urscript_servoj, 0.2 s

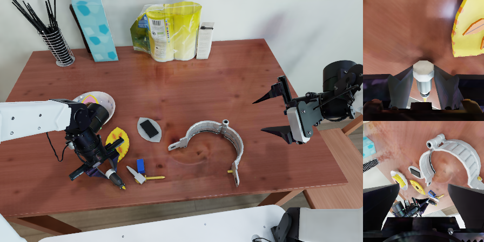R joints -24 76 60 -62 -45 -138, 278 -283 192, 41 62 -67, -70 -27 -67, 74. L joints -25 106 62 -54 15 -61, 234 153 20, -23 -18 -96, 63 -77 -1, 28. Camera -35 -37 623, 59 -6 -80, -11 -99 0
servoj([-0.4171, 1.3216, 1.0550, -1.0765, -0.7934, -2.4068]) # right
rq_move(40) # right
servoj([-0.4391, 1.8493, 1.0802, -0.9372, 0.2591, -1.0657]) # left
rq_move(175) # left

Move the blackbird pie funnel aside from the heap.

rq_move(41) # right
servoj([-0.4406, 1.8574, 1.0768, -0.9297, 0.2628, -1.0591]) # left
rq_move(255) # left
